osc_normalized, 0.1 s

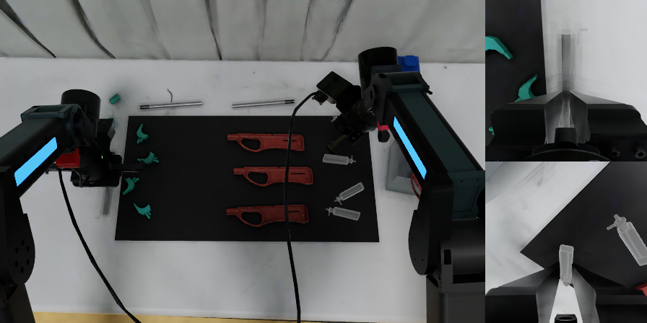R 546 -180 20, 24 12 -96, -71 70 -9, 13. L 414 285 16, -1 0 -100, -3 100 0, 7. Camera 140 -6 853, 36 4 -93, 4 -100 -2

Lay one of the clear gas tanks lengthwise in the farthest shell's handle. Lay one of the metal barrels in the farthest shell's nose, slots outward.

[-0.034, 0.130, 0.040, -0.003, -0.005, 0.225, 1.00, 0.038, -0.057, 0.056, -0.001, -0.014, 0.154, 1.00]
